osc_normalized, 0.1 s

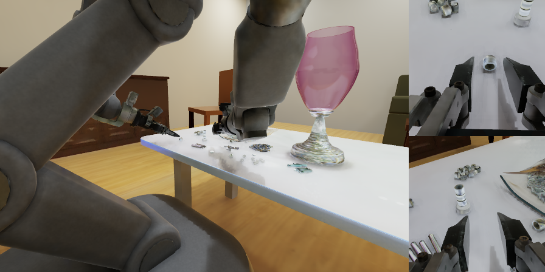R 267 42 58, 47 81 -34, 87 -50 0, 30. L 193 218 29, 86 -24 -45, -27 -96 0, 29. Camera -287 -452 217, 68 70 -23, 72 -70 0

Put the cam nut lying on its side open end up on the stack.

[0.000, 0.000, 0.000, 0.000, 0.000, 0.000, 0.35, 0.006, -0.006, -0.018, 0.000, 0.000, 0.000, 0.35]
